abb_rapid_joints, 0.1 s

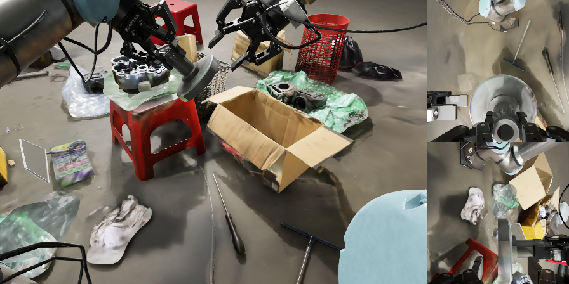R joints 88 -98 80 -70 -45 -2, 414 4 521, 0 71 -71, 0 71 71, 60. L joints 70 -102 90 -98 -132 -28, 415 106 511, 0 -71 -71, 0 71 -71, 34. Camera -123 -3 759, 75 4 -66, 5 -100 1
T_ROB_R: MoveAbsJ [88.4,-98.3,80.0,-69.8,-45.2,-2.4], vmax, fine, tool0;
T_ROB_R: g_MoveTo 60.5;
T_ROB_L: MoveAbsJ [69.6,-101.5,89.9,-97.6,-131.6,-27.8], vmax, fine, tool0;
T_ROB_L: g_MoveTo 33.7;

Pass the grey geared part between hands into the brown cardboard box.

T_ROB_R: MoveAbsJ [89.8,-98.2,81.3,-72.6,-45.1,-0.4], vmax, fine, tool0;
T_ROB_R: g_MoveTo 54.8;
T_ROB_L: g_MoveTo 0.0;
